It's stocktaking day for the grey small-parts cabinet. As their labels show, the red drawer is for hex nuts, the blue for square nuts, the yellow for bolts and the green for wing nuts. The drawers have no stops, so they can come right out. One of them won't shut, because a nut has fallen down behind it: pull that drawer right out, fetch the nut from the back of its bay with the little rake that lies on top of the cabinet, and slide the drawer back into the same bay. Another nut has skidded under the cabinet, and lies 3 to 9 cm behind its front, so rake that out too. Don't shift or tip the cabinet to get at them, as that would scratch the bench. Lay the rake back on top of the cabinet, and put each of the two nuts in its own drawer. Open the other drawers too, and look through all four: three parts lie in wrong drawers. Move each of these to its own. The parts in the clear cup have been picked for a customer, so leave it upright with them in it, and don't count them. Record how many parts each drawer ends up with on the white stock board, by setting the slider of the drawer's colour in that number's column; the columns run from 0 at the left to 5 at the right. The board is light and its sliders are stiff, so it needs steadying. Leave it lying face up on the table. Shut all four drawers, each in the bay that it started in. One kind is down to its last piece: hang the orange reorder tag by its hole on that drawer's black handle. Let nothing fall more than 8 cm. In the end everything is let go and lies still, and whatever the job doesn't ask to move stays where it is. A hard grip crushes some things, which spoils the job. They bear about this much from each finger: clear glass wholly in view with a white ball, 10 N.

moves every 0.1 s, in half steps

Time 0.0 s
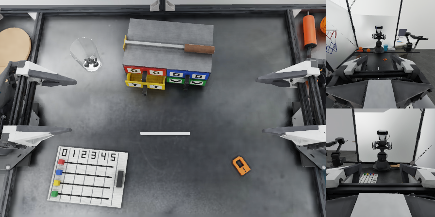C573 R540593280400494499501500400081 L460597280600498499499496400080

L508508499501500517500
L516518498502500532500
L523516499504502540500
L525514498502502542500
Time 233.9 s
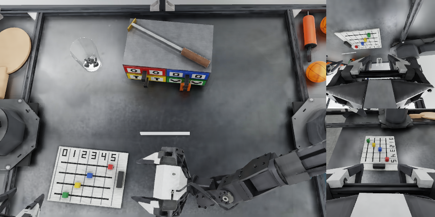C573 R482646250414551509490500400072 L422642242512580558402501520060

R514478492
R510480492
R506486493
R501488493
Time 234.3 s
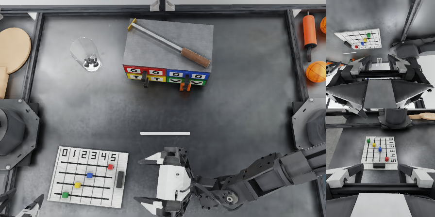C573 R483644249414551509490500400072 L422642242512580558402501520060

R501490493
R501490493
R501488493
R502492495
R501496497
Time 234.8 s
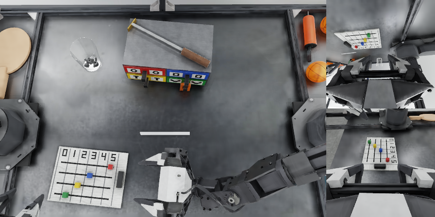C573 R483643249414550508491500400072 L422642242512580558402501520060

hold
hold
hold
hold
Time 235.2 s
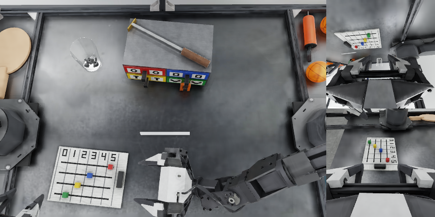C573 R483643249414550508491500400072 L422642242512580558402501520060

hold
hold
hold
hold
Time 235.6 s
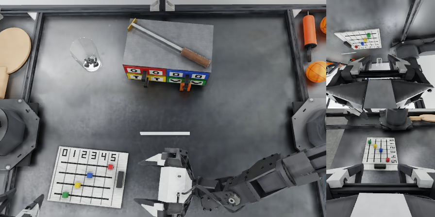C573 R483643249414550508491501400072 L422642242512580558402501520060

hold
hold
hold
hold
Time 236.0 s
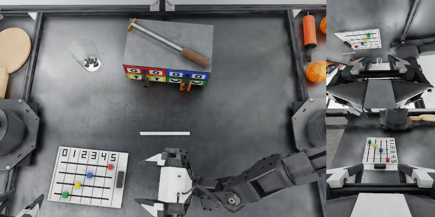C573 R483643249414550508491501400072 L422642242512580558402501520060

done
